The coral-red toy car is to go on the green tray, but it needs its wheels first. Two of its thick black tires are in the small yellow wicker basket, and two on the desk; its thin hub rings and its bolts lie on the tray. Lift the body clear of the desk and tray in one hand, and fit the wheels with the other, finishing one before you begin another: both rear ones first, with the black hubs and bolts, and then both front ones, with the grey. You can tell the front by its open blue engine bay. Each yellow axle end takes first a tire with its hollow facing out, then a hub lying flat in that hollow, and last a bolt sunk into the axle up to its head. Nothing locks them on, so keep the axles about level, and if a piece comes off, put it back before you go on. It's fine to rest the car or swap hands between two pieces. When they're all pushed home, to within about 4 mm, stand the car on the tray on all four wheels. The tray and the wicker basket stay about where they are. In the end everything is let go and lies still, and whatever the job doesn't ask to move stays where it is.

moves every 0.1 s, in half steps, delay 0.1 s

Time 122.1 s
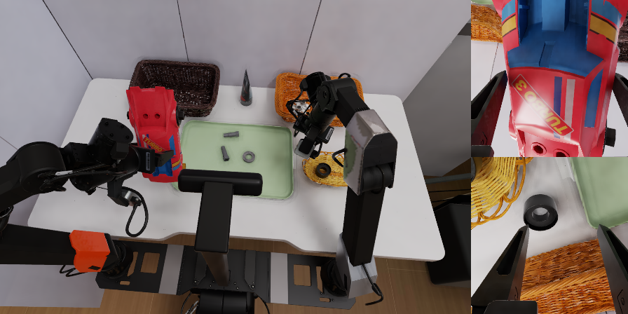C561 R556683366498599514411492544058 L453642334534567566406518530090

R531518512499498490500
R520510505498500494500
R518510503498500496500
R518510505500498494500
R520510507
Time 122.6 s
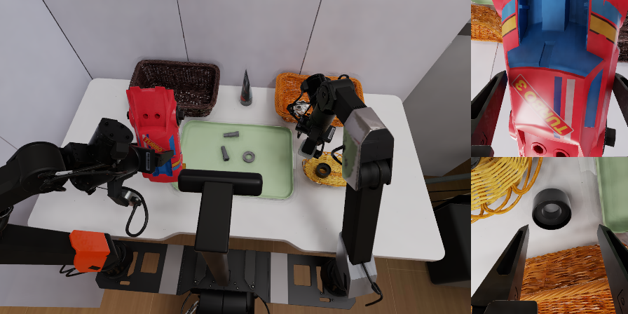C561 R559687368503599513409497542058 L453642334534567566406518530090

R520510505500500496500
R520510505498500494500
R520510505
R516508503
R514500501
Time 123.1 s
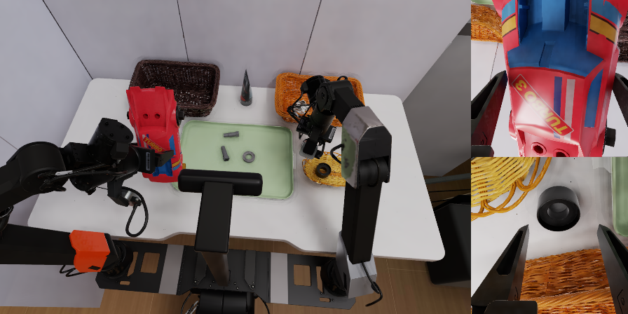C561 R561689369505599512409499541058 L453642334534567566406518530090

R512498499
R510498499
R510498499
R510496499
R508496500
